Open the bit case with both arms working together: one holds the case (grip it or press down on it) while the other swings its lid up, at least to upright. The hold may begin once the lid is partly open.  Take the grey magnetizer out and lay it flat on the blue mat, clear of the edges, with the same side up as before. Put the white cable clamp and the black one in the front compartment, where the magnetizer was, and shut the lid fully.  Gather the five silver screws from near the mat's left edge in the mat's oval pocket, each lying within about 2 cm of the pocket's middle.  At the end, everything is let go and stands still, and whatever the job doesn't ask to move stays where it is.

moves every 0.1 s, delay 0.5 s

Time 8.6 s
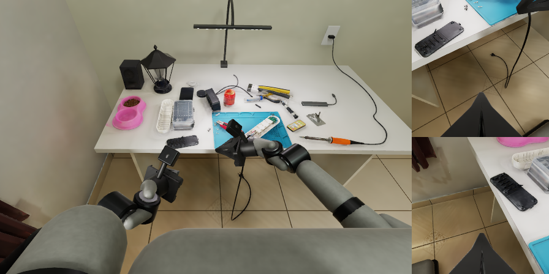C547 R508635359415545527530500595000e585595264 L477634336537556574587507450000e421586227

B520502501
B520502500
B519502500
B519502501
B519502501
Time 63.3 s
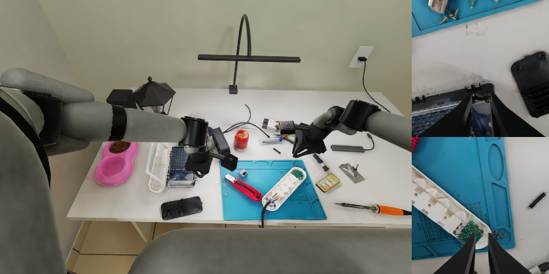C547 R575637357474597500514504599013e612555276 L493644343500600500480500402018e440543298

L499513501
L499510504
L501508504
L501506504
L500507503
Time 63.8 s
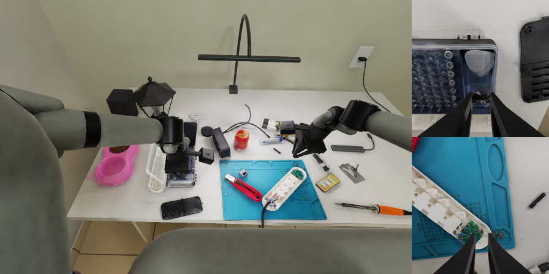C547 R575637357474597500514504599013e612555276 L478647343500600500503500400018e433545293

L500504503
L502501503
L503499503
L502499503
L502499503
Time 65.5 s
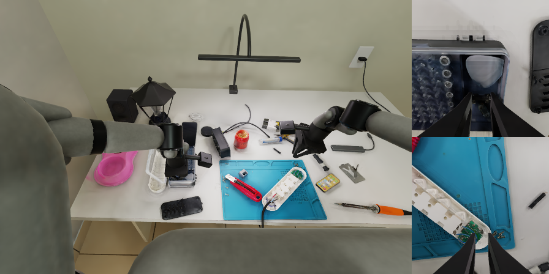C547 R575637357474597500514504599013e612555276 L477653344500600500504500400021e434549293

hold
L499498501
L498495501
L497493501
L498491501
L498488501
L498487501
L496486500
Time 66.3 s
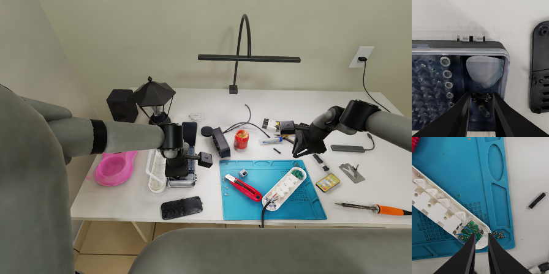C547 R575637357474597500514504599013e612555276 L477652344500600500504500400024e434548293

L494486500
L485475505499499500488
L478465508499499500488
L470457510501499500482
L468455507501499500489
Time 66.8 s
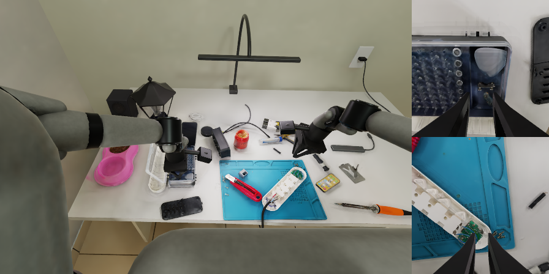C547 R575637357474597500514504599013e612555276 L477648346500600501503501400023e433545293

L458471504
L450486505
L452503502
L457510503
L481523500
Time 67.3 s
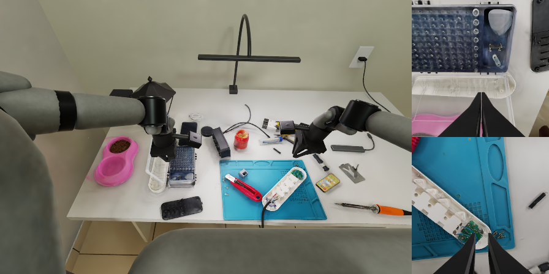C547 R575637357474597500514504599013e612555276 L468633349500600500504500400000e428535289

L497533497
L502528501
L505517507
L513496509
L524484505
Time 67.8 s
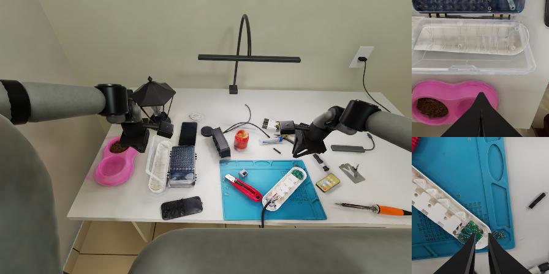C547 R575637357474597500514504599013e612555276 L448629352500600501504501400000e423529282

L536482500
L541486498
L543495494
L545501491498502499500
L547509488497502498500
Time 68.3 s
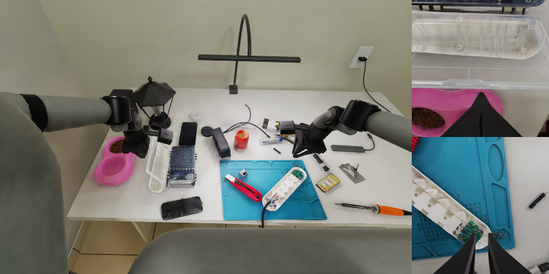C547 R575637357474597500514504599013e612555276 L448636354499600501506501400000e425535286

L549515486497502498500e513520514
L500500500500500500500 B500500500
L500500500500500500500 B500500500
L496506496
L503506494
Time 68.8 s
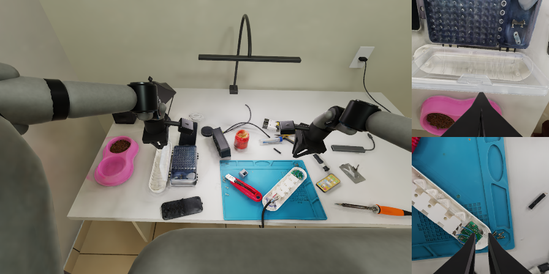C547 R575637357474597500514504599013e612555276 L465629357498600503506503400000e429533290

L499503496
L499503496
L500503496
L500503496
L500503496
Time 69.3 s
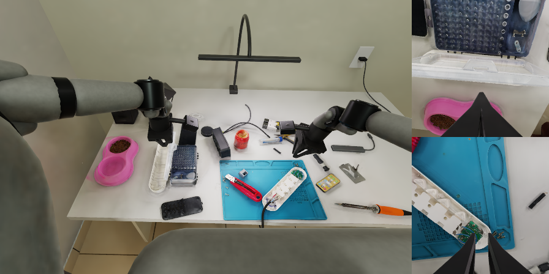C547 R575637357474597500514504599013e612555276 L466627358497600504508504400000e430534291

L500502497
L500502498
L500501498
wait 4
L498506498499502499500
L496513496497505498500
L500513497497505499500
L502509500498502500500
L515504500
L525503499
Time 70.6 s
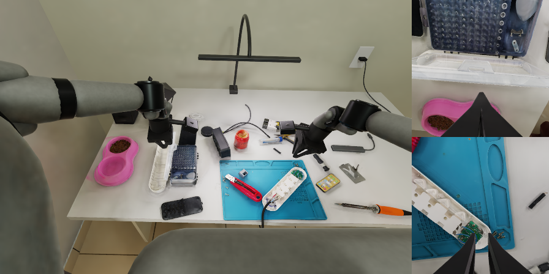C547 R575637357474597500514504599013e612555276 L466628357498600503507503400000e430534291

L527505499
L527507498
L527511497
L525514497
L521517498
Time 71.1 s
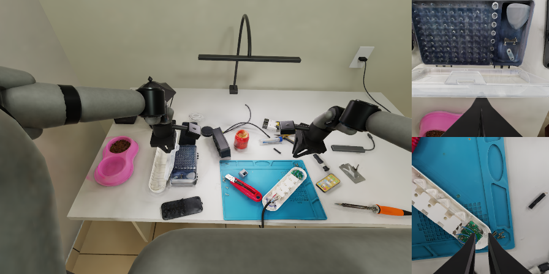C547 R575637357474597500514504599013e612555276 L470633356500600500502500400000e431537292

L515519500
L507517503
L505515503
L502512503
L501511502
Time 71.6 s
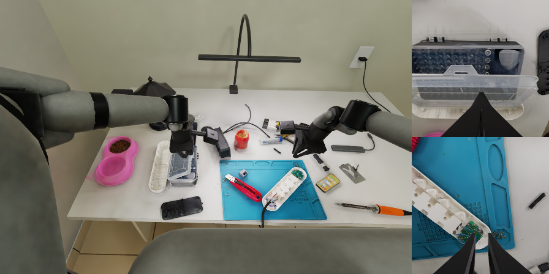C547 R575637357474597500514504599013e612555276 L483638354501600500501500400000e436542296

L499508504
L499507504
L499504504
L498504503
L498504503
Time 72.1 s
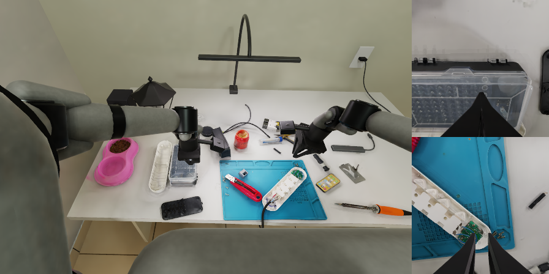C547 R575637357474597500514504599013e612555276 L487646353501600499501499400000e440548298

L498504503
L498504502
L498504502
L498503502
L498503502
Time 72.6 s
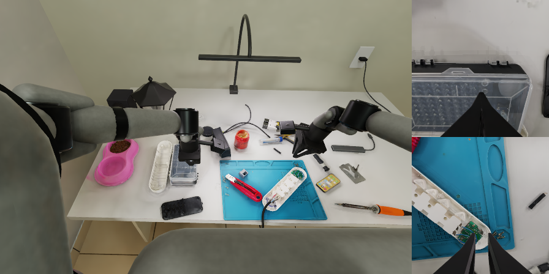C547 R575637357474597500514504599013e612555276 L487647354500600499501499400000e441549299

L498503502
L498504502
L498503502
L498503502
L498503502
R489503495500501498500 L497501503
R478506490499502497500 L496498504
R460507485500501496500 L495494504
R451506486501502495500 L496491504
R445504486501502495500 L496487505
R446501488501502495500 L497484505
R446500488502502495500 L496483504
R445500487502502495500 L494482503
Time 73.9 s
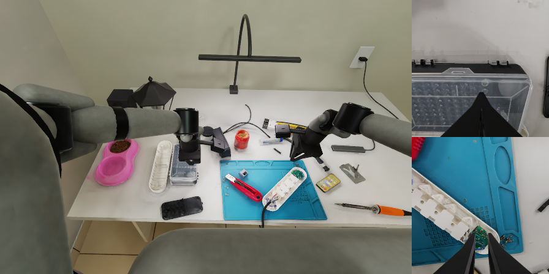C547 R571639353478597499517505598013e611556277 L487647354500600500501500400000e441549299

R445501486501502495500 L480482501
R445501486501502495500 L467483498
R450502487502502495500 L450485492
R453504485502501495500 L441486486
R464507487501501496500 L446488486
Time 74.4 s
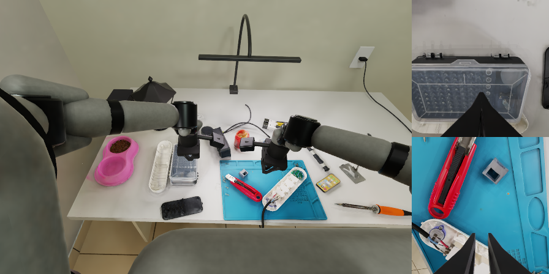C547 R546643344489599499524504597013e601564284 L487641355500600500501500400000e439545298

R473510488 L454488489
R488516494 L468491492
R497522496 L474492494
R501519500 L481494496
R500514501 L484495496
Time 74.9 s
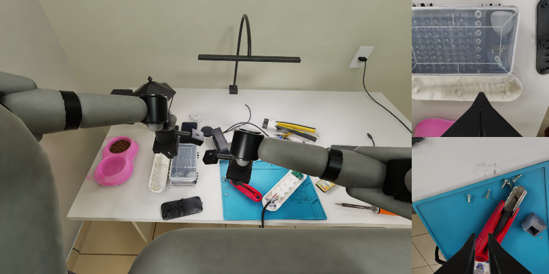C547 R523646335498600499528501596013e585573292 L468634351501600500501500400000e429536290

R498508505 L488496497
R499506506 L489496497
R499503504 L494497499
R499500503 L497498500
R498499503
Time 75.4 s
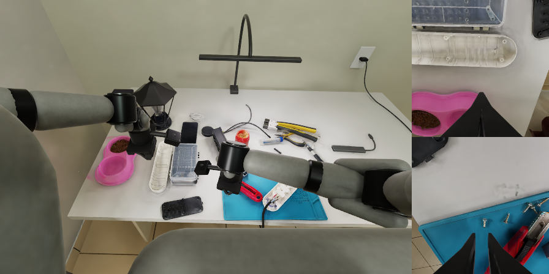C547 R519654332500600499528501596013e579579291 L454631348500600501502501400000e423531282

R498499503
R498498503
R498498503
R499499502 L499498501
hold
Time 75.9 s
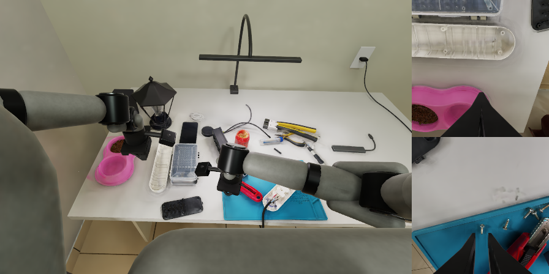C547 R519657332500600499528501596013e579580291 L451631347500600500502500400000e422529280

Re499497503
Re499497503
hold
hold
hold
hold
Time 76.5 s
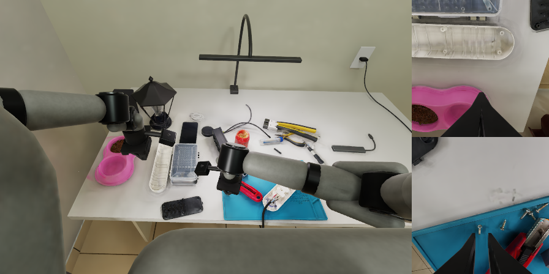C547 R519656333499600500528500596013e579580291 L451630347500600500502500400000e422529280

hold
hold
hold
R499503500
R498506499
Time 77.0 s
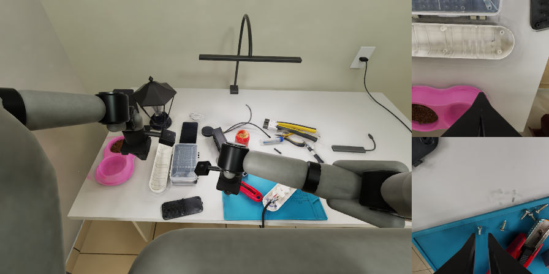C547 R519656333499600500528500596013e579580291 L451630347500600500502500400000e422529280

R497506498
R497506499
R499506499
R499505499
R499504499
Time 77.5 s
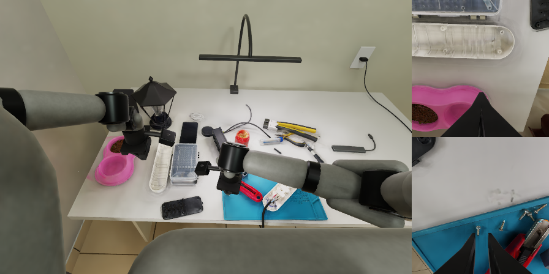C547 R519657334500600500528500596013e579580291 L451630347500600500502500400000e422529280

R499503500
R499503500
R500502500501501499487
R500501500501501499487
hold
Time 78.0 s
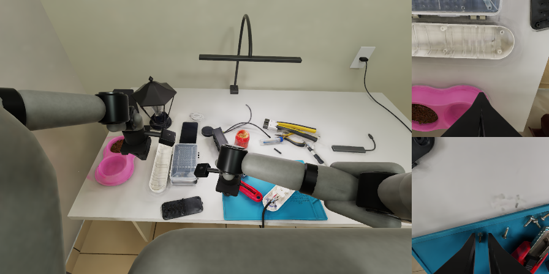C547 R518659333499600499528501596013e578581291 L451630347500600500502500400000e422529280

hold
hold
hold
hold
hold
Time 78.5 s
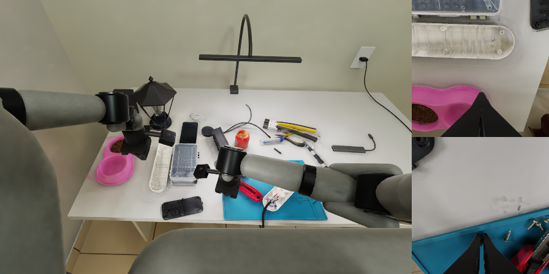C547 R518660333500600500528500596004e577581291 L451630347500600500502500400000e422529280

hold
R501497502
R502493503
R501488503
R501484503
R501481501
R503480498
R513481504
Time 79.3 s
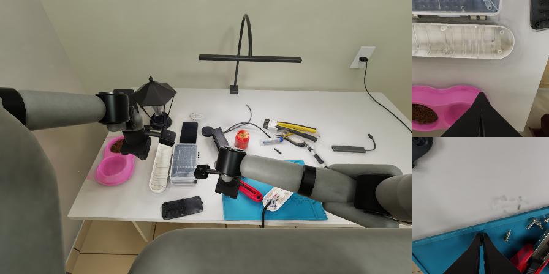C547 R518660333500600500529500596004e577581291 L451630347500600500502500400000e422529280

R523484510498499500497
R537490522
R544495530499499500497
R546497534e520470504
R547499533e515472504
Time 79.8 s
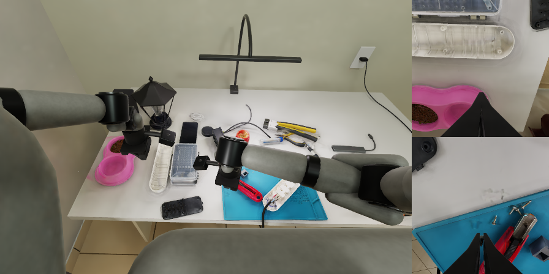C547 R518651335500600502529499596004e579577293 L451630347500600500502500400000e421529280

R545497536501499499497
R543497535
R539503529
R534507525
R519513512
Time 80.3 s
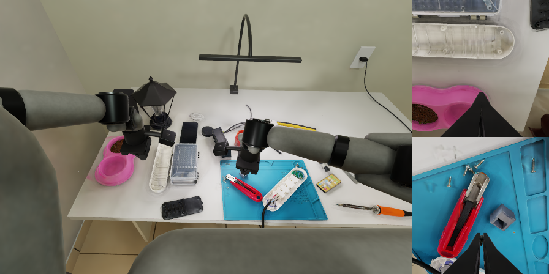C547 R535648348499600500527500596004e588566295 L451630347500600500502500400000e421529280

R508516503
R496516498
R495515499
R500510502
R501508502
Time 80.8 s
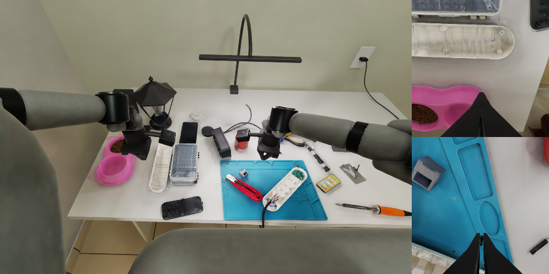C547 R554650363501600501527499596004e590561296 L451630347500600500502500400000e422529280

R500507502
R501506501
R501503501
hold
hold
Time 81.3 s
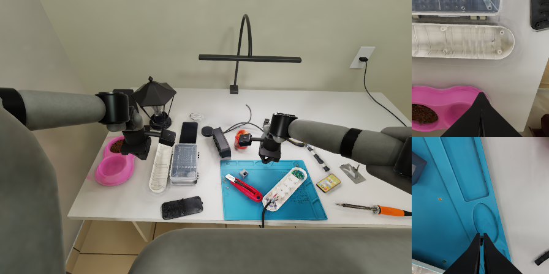C547 R556656364500600500526500596004e588564296 L451630347500600500502500400000e422529280

hold
hold
hold
hold
hold
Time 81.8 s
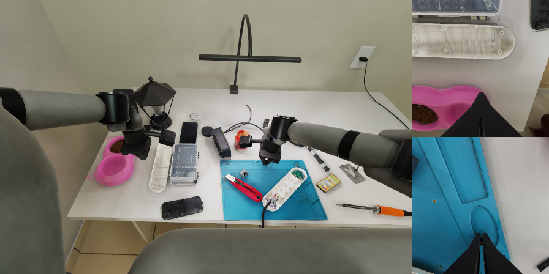C547 R556658364500600500526500596004e588565296 L451630347500600500502500400000e422529280

R500500500500499500514
R500500500500499500512
R500500500499500500509
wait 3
R501497500
R502495501
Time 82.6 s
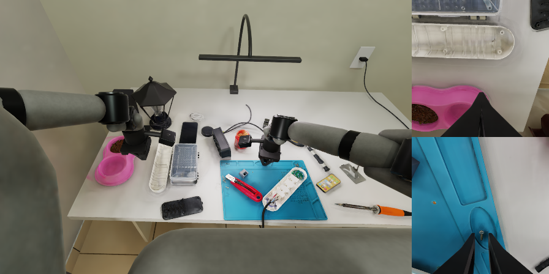C547 R556658364500600501526499597014e588565296 L451630347500600500502500400000e422529280

R503493501
R503491501
R505490500
R507490499
R504488497
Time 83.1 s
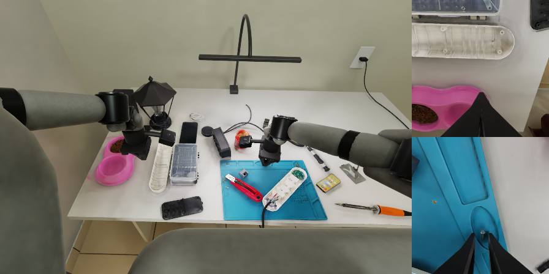C547 R556658364500600500526500597014e588565296 L451630347500600500502500400000e422529280

R502485496
R487489488499503500500
R475494480500506500500
R463500474500506500500
R457504470498507500500
